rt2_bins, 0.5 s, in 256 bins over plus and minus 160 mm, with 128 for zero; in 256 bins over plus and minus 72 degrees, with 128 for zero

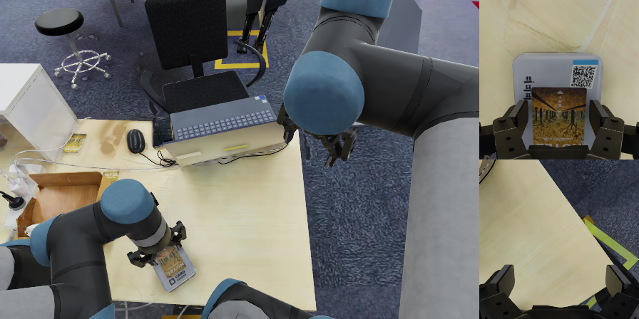R 336 -253 314, 1 0 -100, -65 -76 0, 85. L 224 74 43, 0 -1 -100, 58 -81 1, 56. Camera 2 -115 742, 59 0 -81, -1 -100 -1

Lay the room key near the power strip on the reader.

0 128 128 128 128 128 128 0 127 127 127 128 128 128 86
